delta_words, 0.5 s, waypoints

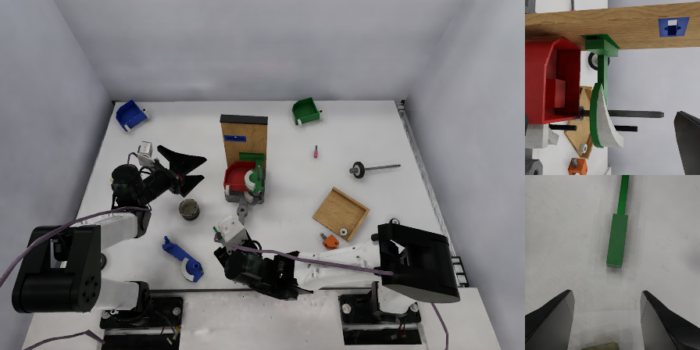R -73 791 245, -56 55 62, 74 0 67, 42. L -167 692 447, 64 14 76, 22 -98 0, 92. Camera 852, 1 85 53, 100 -1 0

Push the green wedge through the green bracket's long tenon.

R left 30 down 45 away 46 tipaway 2 cw 7 tipleft 2 L right 0 open 1
